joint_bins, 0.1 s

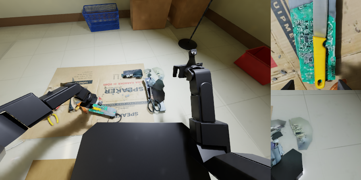R joints -10 9 -2 -106 -2 2 60, 599 -266 356, 82 -8 -56, 0 -99 14, 99. L joints 28 -46 -54 76 -14 -68 -19, 446 338 126, -1 -2 -100, -96 27 1, 44. Torso joints 329. Base. Camera 217 25 743, 50 0 -86, 0 -100 0

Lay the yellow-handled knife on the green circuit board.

128 128 128 128 128 128 128 254 128 125 129 129 128 128 128 116 128 128 128 128
